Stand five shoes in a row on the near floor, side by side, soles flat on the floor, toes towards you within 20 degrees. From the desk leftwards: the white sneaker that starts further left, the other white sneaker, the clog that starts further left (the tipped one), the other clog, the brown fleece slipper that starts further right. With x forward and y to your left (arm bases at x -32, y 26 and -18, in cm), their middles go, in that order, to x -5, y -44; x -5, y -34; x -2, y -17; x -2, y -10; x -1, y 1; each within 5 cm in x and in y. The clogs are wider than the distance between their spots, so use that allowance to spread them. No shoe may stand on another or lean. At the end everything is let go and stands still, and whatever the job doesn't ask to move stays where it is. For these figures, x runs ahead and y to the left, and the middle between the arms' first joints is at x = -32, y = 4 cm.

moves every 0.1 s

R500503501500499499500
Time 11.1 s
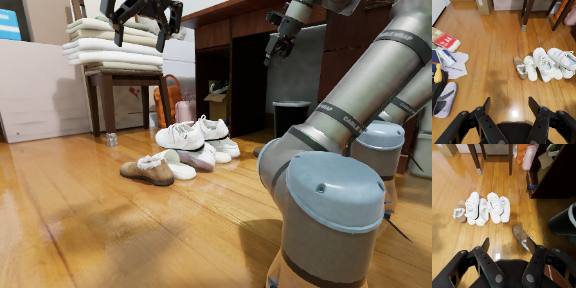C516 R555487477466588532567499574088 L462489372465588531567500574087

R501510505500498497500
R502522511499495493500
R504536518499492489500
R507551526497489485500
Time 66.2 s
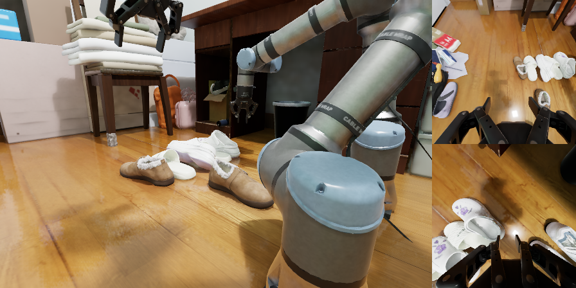C516 R533548516496600507600503507040 L462489372465588531567500574087

R447514494495455499500
R449514494496457500500
R452514493496459500500
R455513493496462501500
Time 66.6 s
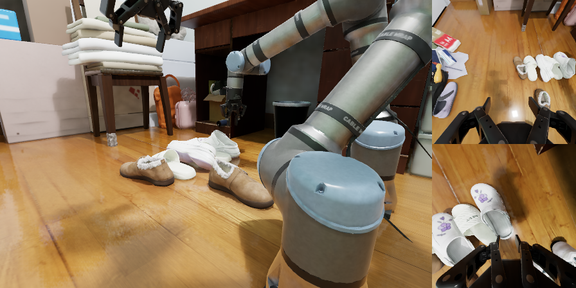C516 R521551514495600502591504542040 L462489372465588531567500574087

R459513493496465501500
R463512493497468501500
R467511493497472501500
R472510493498476501500
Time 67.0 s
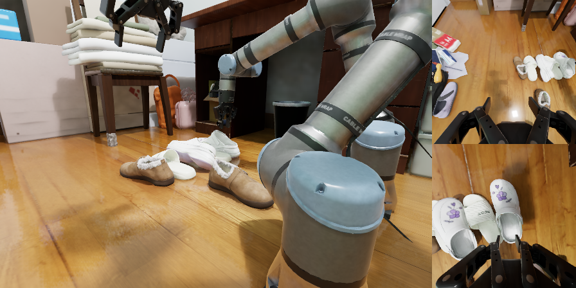C516 R511554513494600498576506564040 L462489372465588531567500574087

R476508494498480501500
R481507495498484501500
R486505496499488501500
R491504498499492500500
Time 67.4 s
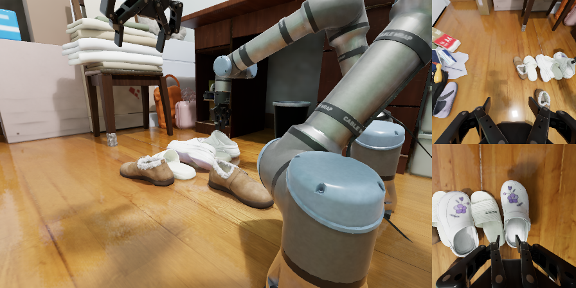C516 R507555512494600496566507574040 L462489372465588531567500574087

R495503498500495500500
R497502499
R499502499
hold
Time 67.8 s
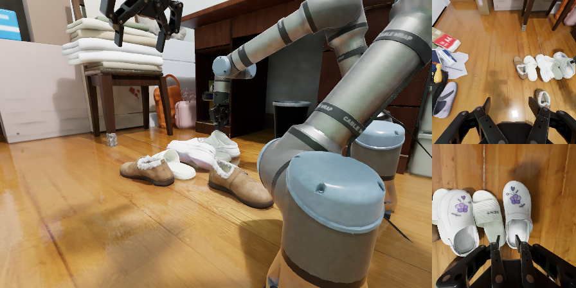C516 R506556511494600496564507576040 L462489372465588531567500574087

hold
hold
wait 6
R499505500
R498511500500501500500
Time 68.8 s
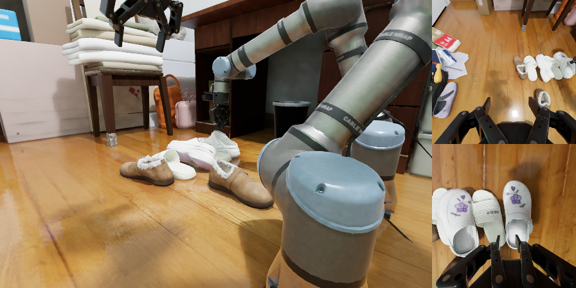C516 R506557511494600496564507577040 L462489372465588531567500574087

R498512500
R498516499
R498519499500502499500
R498516499
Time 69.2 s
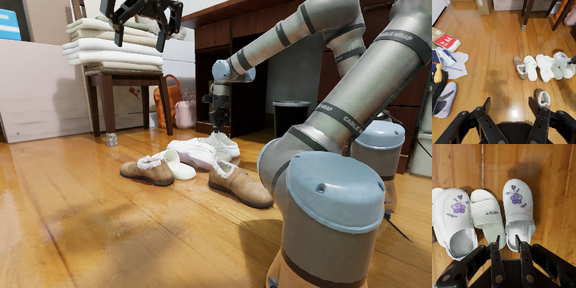C516 R505560511494600496565507576040 L462489372465588531567500574087

R498518499
R498519499
R498517499
R499518499
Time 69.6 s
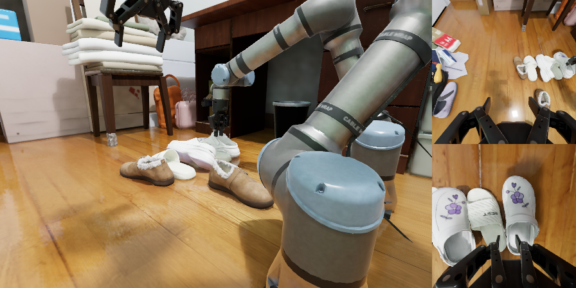C516 R505564511495600496565507575040 L462489372465588531567500574087

R499520499
R499517499
R499519499
R499520499
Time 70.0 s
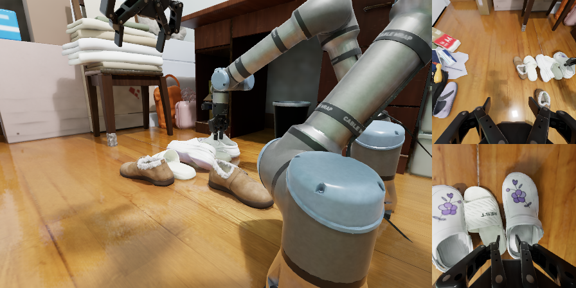C516 R505569511495600496566507575040 L462489372465588531567500574087

R499517499
R499518499
R498519499
R499517499
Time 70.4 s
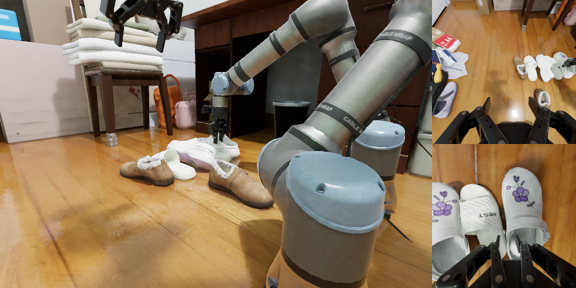C516 R505573511495600496566507575040 L462489372465588531567500574087

R499514500500500500460
R499511500500500500460
R499507500500500500460
R499504500
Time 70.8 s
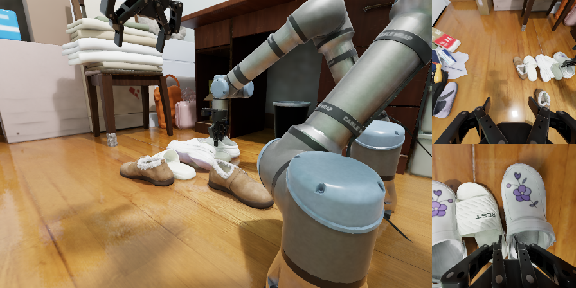C516 R504576511495600496566507575030 L462489372465588531567500574087

R499502500500500500470
R500501500500500500486
R500496500500500500490
R500491500500500500491
R500475500500500500491
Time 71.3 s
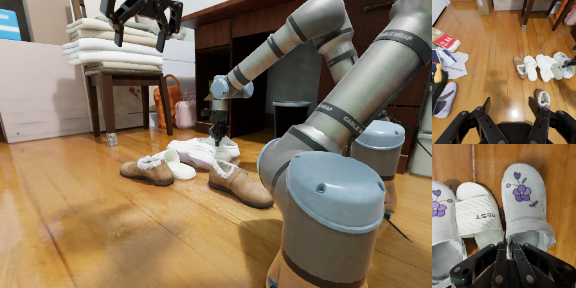C516 R504576510495600496566507575009 L462489372465588531567500574087

R500460500
R499446500
R499438500
R499435500
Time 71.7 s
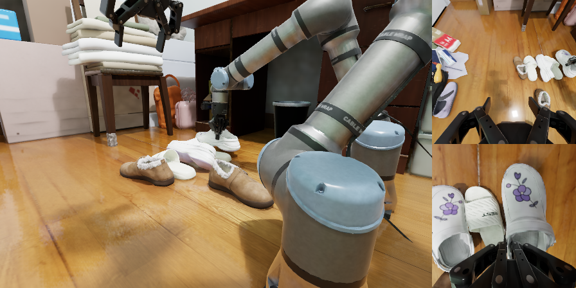C516 R504566510495600495566506575009 L462489372465588531567500574087

R499433500
R499432500
R500432500
R500444500
